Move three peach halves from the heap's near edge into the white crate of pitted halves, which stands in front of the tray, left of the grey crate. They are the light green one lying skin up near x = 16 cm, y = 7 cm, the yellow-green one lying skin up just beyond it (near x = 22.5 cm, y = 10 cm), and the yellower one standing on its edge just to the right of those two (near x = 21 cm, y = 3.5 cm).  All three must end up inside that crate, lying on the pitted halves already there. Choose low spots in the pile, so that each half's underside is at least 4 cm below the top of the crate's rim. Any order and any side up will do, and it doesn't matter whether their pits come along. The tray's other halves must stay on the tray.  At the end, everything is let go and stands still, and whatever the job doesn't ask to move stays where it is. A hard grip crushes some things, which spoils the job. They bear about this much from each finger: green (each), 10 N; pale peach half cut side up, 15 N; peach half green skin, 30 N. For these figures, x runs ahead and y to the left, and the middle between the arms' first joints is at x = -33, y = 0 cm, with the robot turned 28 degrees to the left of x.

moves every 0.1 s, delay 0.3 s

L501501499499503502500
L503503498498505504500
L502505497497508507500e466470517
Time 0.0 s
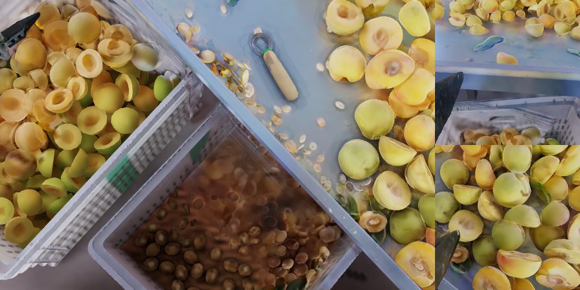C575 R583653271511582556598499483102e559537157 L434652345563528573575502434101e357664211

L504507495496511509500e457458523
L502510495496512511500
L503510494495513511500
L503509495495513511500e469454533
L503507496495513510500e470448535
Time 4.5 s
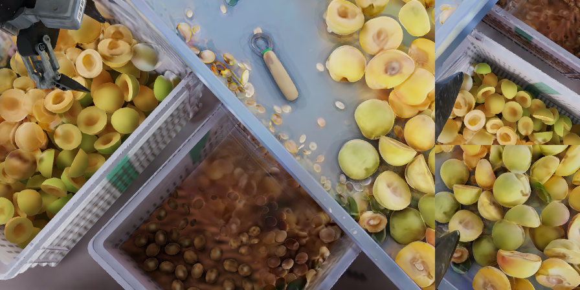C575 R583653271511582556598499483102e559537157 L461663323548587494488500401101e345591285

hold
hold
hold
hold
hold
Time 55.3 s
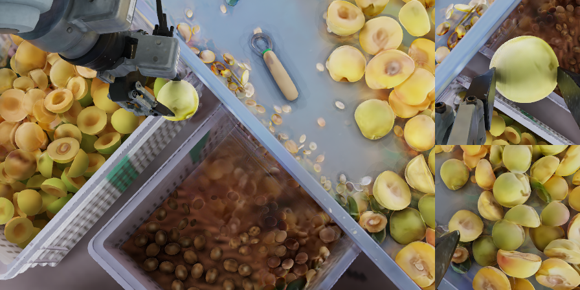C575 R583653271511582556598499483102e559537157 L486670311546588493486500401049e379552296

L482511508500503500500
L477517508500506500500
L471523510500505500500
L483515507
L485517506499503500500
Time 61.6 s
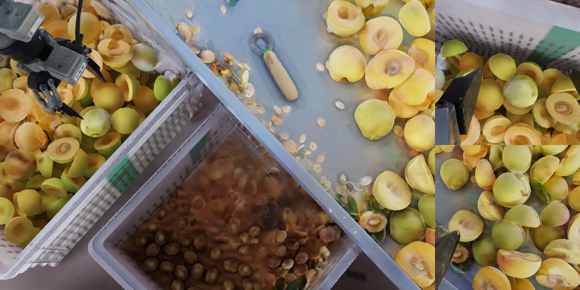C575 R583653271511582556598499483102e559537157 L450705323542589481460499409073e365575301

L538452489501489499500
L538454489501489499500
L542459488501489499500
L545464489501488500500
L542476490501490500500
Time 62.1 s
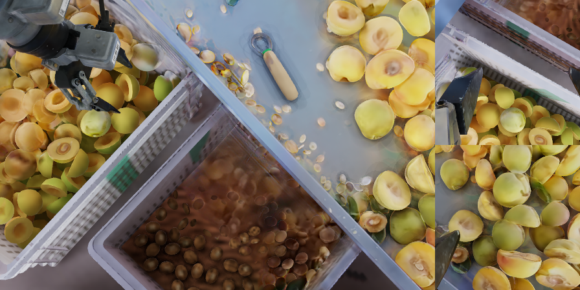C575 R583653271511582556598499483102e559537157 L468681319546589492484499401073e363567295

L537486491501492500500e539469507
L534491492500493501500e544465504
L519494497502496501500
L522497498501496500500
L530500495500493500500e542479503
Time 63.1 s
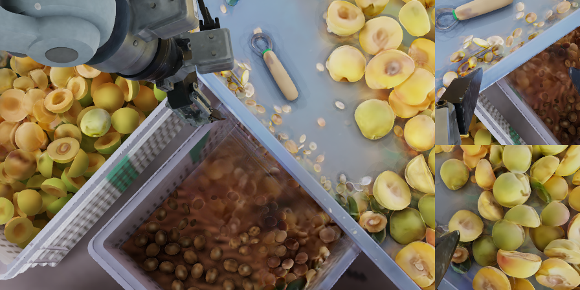C575 R583653271511582556598499483102e559537157 L503666312546588507516500401073e395547299

L523502500501496500500
L524503498501495500500
L531504498501493500500
L537504495500494500500
L524502498500496500500
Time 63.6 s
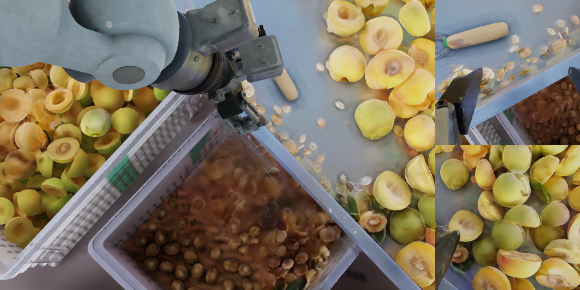C575 R583653271511582556598499483102e559537157 L516668311545588512526500403073e411545300

L525501499501496500500e517515510
L531503498501493500500e522522514
L538505493499493499500
L526503495499496499500
L522501499500496500500e514521511
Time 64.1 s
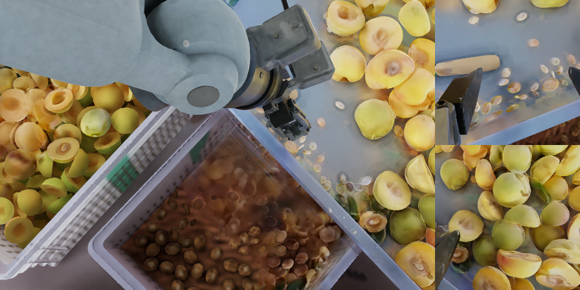C575 R583653271511582556598499483102e559537157 L530670310543589518537501407073e425548302

L523502500501494500500e514527514
L526503495499495499500
L521502495499497499500
L516501499500497500500e509522509
L509501500e501527514
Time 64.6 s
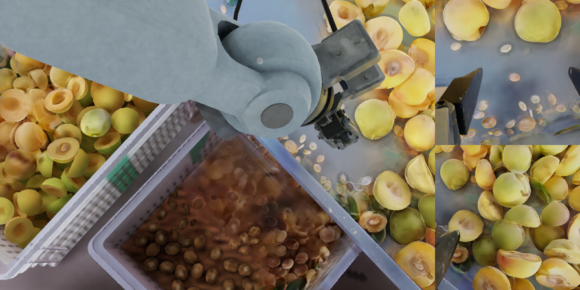C575 R583653271511582556598499483102e559537157 L544671308541588522546501411073e435559307

L509501497499498499500
L509500498
L509501498e504521508
L508501499500498500500e502528511
L508502497
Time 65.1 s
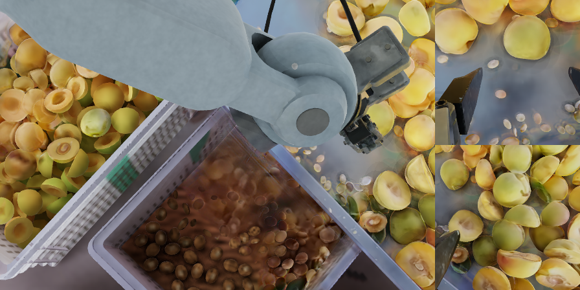C575 R583653271511582556598499483102e559537157 L550672308541588523550500413073e439567310

L508500497500499500500
L505501499e502518505
L502501499e499518506
L500502498
L501499499
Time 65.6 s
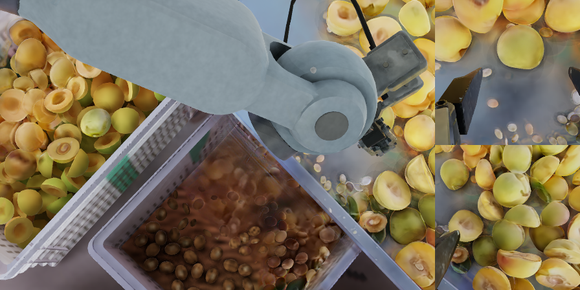C575 R583653271511582556598499483102e559537157 L554672307540588525551501414073e441574312

hold
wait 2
L503509502
L507517504
L508526506e508528504
L509528507e508532504
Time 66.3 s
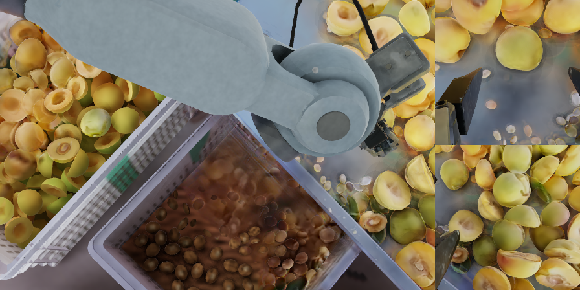C575 R583653271511582556598499483102e559537157 L554673307540588525551501414073e442579314

L509526504
L509521504
L507518506
L505517506
L502510503500499500495e502513501
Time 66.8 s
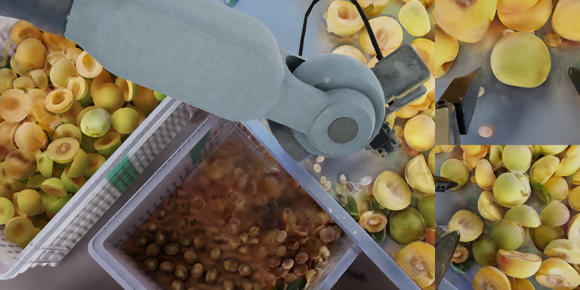C575 R583653271511582556598499483102e559537157 L559684310540588525551500414073e445589315

L500505501500499500495e499509501
L500501499499500500495
L500500500500500500495
L500500501500500500495
L500500501500500500495
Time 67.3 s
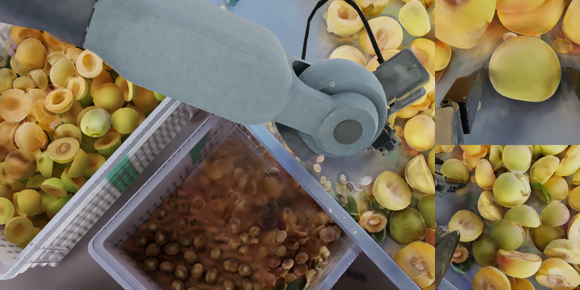C575 R583653271511582556598499483102e559537157 L561689311540588525552500415069e447594315

L500500500500500500495
L500500500500500500495
L500500500500500500495
L500500500500500500495
L500500500500500500495
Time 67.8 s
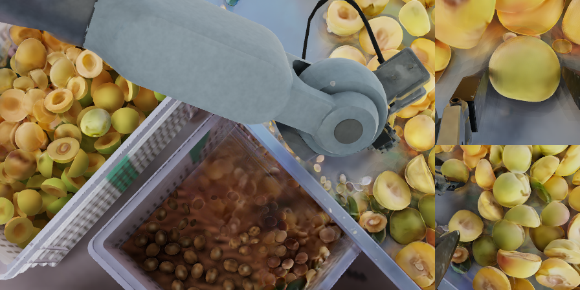C575 R583653271511582556598499483102e559537157 L561689311540588525552500414061e447594315

L500500500500500500495
L500500500500500500495
L500500500500500500495
L500500500500500500495
L500500500500500500495
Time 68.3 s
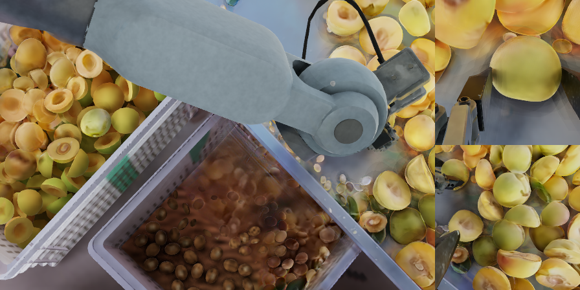C575 R583653271511582556598499483102e559537157 L561689311540588525552500414054e447594315

L500500500500500500495
L500492500500500500507
L500484500
L495475501
L490472501
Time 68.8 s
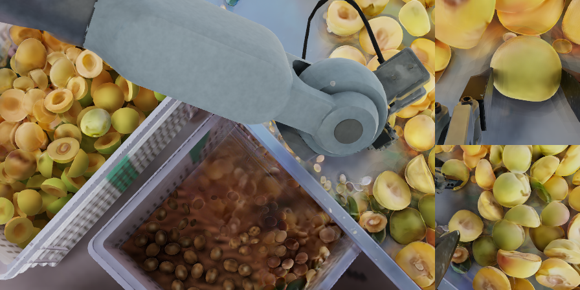C575 R583653271511582556598499483102e559537157 L561689311540588525552500415053e447593315

L478472501
L468472500e466487508
L465475499e464488507
L468477497
L477482497
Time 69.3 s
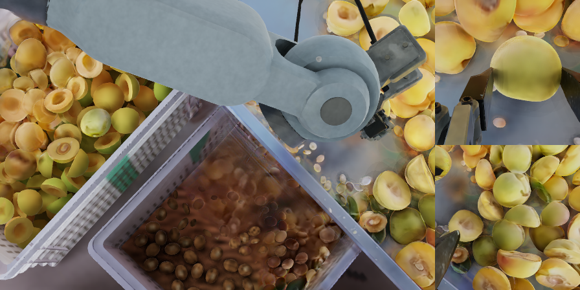C575 R583653271511582556598499483102e559537157 L554677313540588525553500415053e440587316

L484486498
L492493497
L497496499
hold
hold
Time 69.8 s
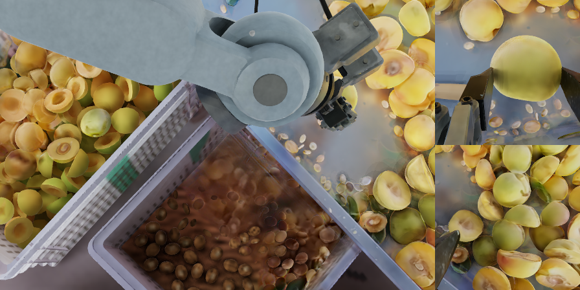C575 R583653271511582556598499483102e559537157 L541669313540588525552500415053e426582318

hold
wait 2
L490500501
L480501501500499500500
L471502501
L465503500500499500500
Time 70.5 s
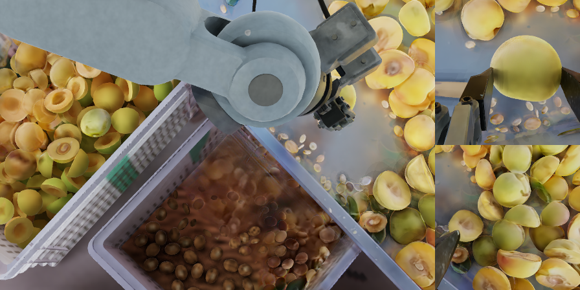C575 R583653271511582556598499483102e559537157 L540668312540588525552500415053e424582318

L466503500
L466503499500499501500e470491496
L464503499e469490495
L463502501500499501500
L477503499
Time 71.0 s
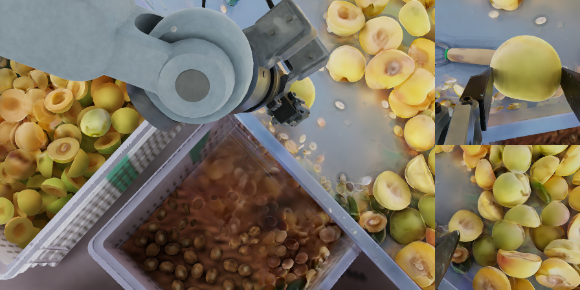C575 R583653271511582556598499483102e559537157 L525668313540588525554500416053e410582319

L478503499
L469502500500499500500
L462503501
L478503498e480493492
L478503498500499500500e480491491
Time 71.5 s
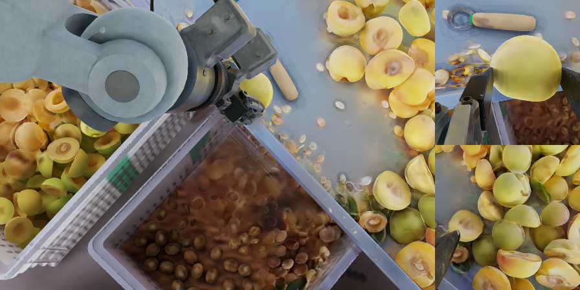C575 R583653271511582556598499483102e559537157 L510668314539588526555500417053e396580316

L469502501
L462505501500498501500
L478504499
L479506501
L471509504e470502483
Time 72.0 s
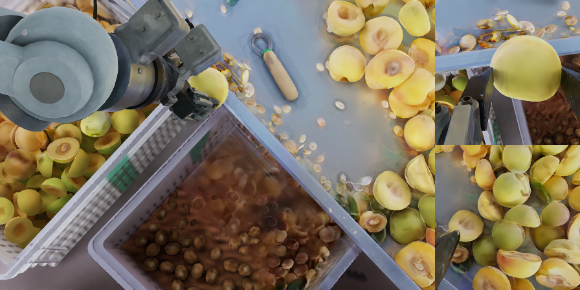C575 R583653271511582556598499483102e559537157 L495669315539588528557500418053e380579311

L464513504499498500500e465503478
L478509501
L481513503
L476518508500499500500
L469524509498497501500e476510483
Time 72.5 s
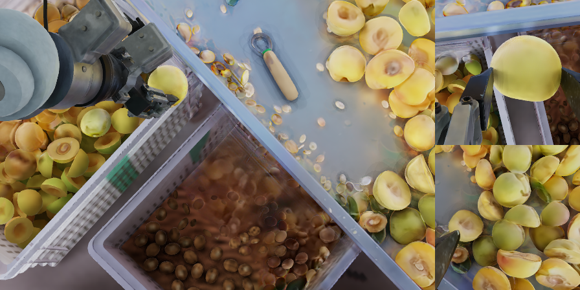C575 R583653271511582556598499483102e559537157 L482672317538588528559500419053e366582303

L474528508498498501500e484506487
L478528513
L478530513499497501500
L485520507499497501500
L488521507
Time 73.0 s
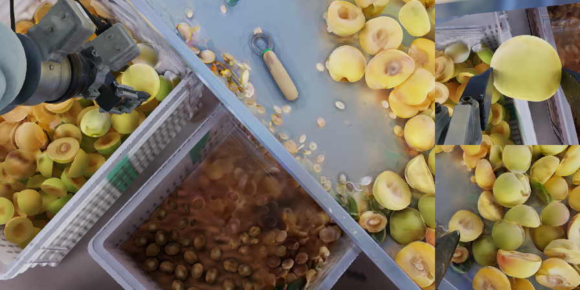C575 R583653271511582556598499483102e559537157 L471681322538588529560501420053e356586297

L487527512e500499500
L481535514498497501500e501498501
L487521510
L488521509
L487527512
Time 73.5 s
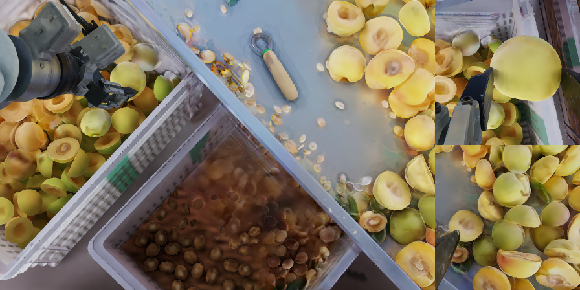C575 R583653271511582556598499483102e559537157 L464693328537588530562500422053e353590295

L481535514499498501500
L487523509e504499504
L488523507499498501500e507498506
L488528510500498500500
L483536512
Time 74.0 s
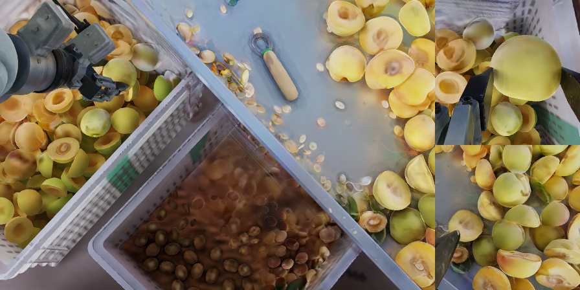C575 R583653271511582556598499483102e559537157 L458704334536588531564500423053e354591296

L488524505
L491524505
L494532505
L490539504
L492526502
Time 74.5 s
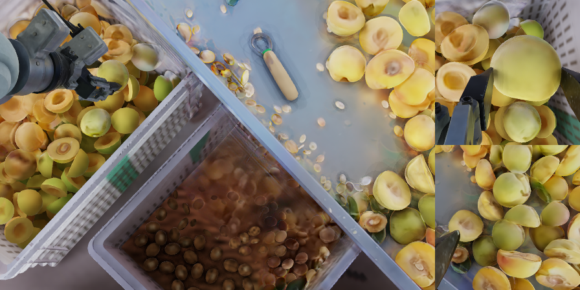C575 R583653271511582556598499483102e559537157 L454716339536588531566500425053e357593299

L495522500
L498522500
L497522498
L498517499
L500511500
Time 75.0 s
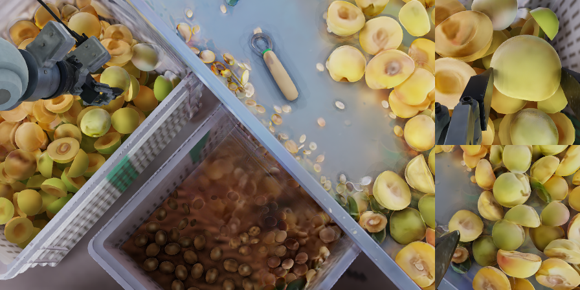C575 R583653271511582556598499483102e559537157 L452729340536588531566500425053e363596304

L500509500
L500509500
L500510499
L500507499
L500507500
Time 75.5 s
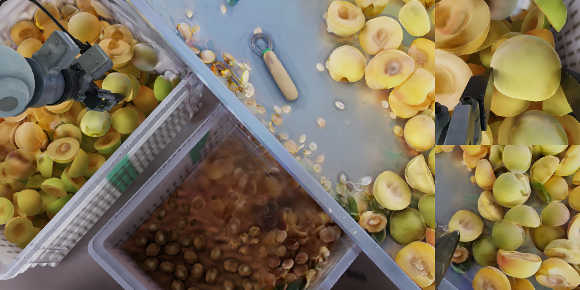C575 R583653271511582556598499483102e559537157 L451735340535588531566500425053e367599307

L500508500
L500509499
L500506499
L500503499500500500521
L500502500500500500521
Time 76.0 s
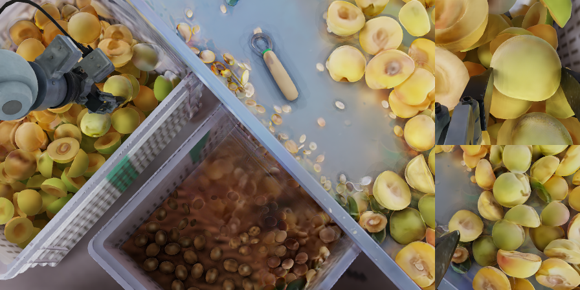C575 R583653271511582556598499483102e559537157 L451738340535588531566500425053e368601308

L500502499500500500515
hold
hold
hold
hold
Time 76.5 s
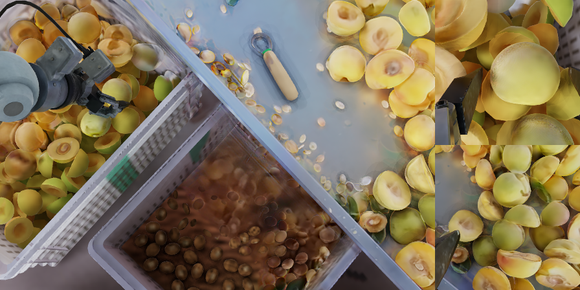C575 R583653271511582556598499483102e559537157 L451739340536588531566500425073e369601308

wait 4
L500491500
L500482500
L501467501
L500458499
L499451497
L497449494
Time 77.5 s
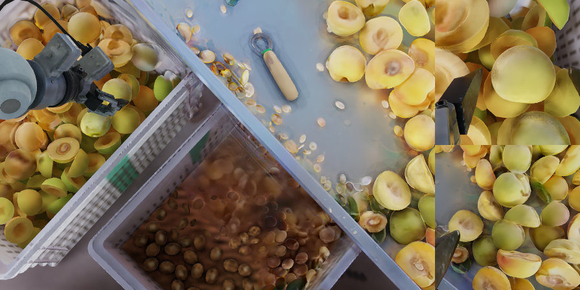C575 R583653271511582556598499483102e559537157 L451735340535588531566501425073e366599306

L493450491
L490450489
L488455486
L489457486
L493468489
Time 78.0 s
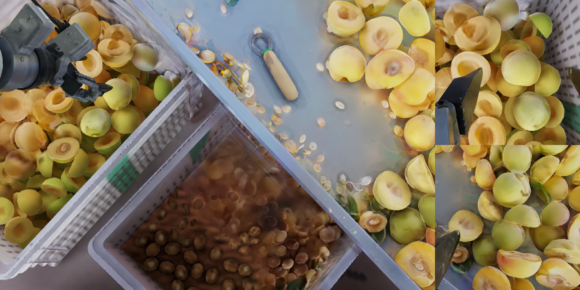C575 R583653271511582556598499483102e559537157 L447711338534589531566501425073e350594292

L498475494
L499486498
L501494499
hold
hold
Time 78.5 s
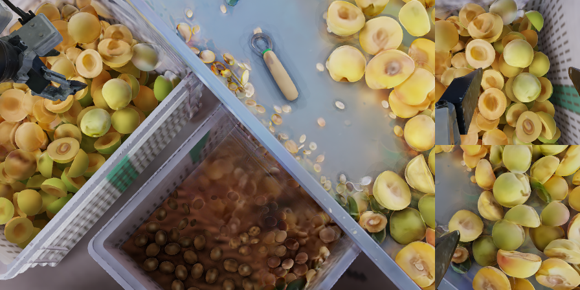C575 R583653271511582556598499483102e559537157 L441696333535588531566500425073e337603273

hold
hold
hold
hold
hold
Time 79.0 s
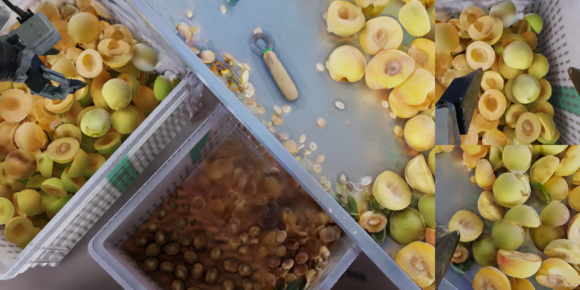C575 R583653271511582556598499483102e559537157 L442695333535588532566500425073e336603272

hold
hold
hold
hold
hold
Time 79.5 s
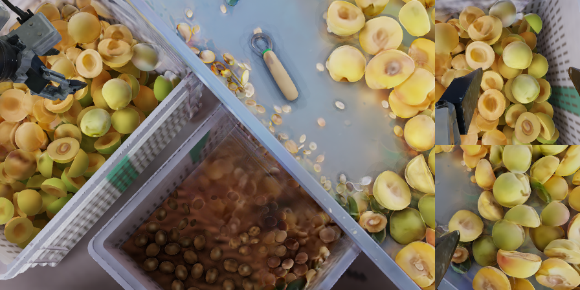C575 R583653271511582556598499483102e559537157 L442695333535588532566500425073e336603272

hold
hold
hold
hold
hold
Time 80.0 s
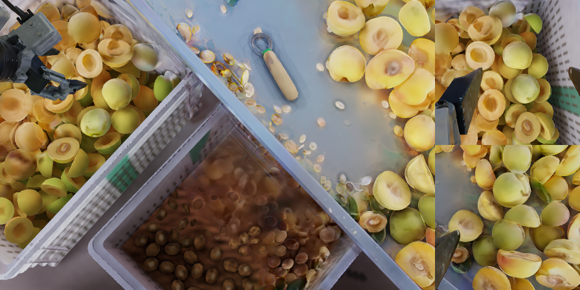C575 R583653271511582556598499483102e559537157 L442695333535588532566500425073e336603272

done
